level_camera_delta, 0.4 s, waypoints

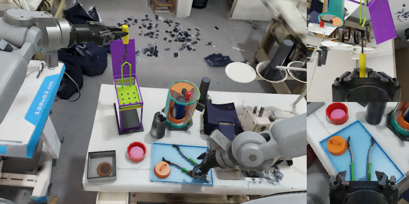R 214 816 358, -31 92 23, 61 1 79, 77. L -60 431 624, 76 30 57, -60 1 80, 18. Camera 854, 6 78 63, 100 -8 0

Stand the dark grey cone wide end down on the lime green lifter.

R454453547525527517502 L500500500500500500482
